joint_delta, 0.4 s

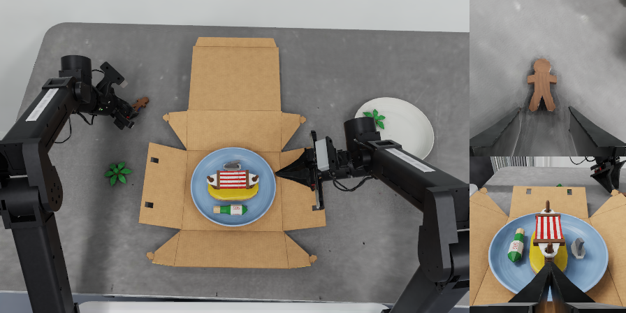R joints 7 107 62 -27 -69 -73, 334 -105 93, 0 94 -35, 100 0 1, 0. L joints 4 135 107 -37 25 44, 549 267 19, 40 -40 -82, -71 -71 0, 41. Camera -1 -2 848, 45 0 -89, 0 -100 0

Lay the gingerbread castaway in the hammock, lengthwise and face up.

L498511502517497490498
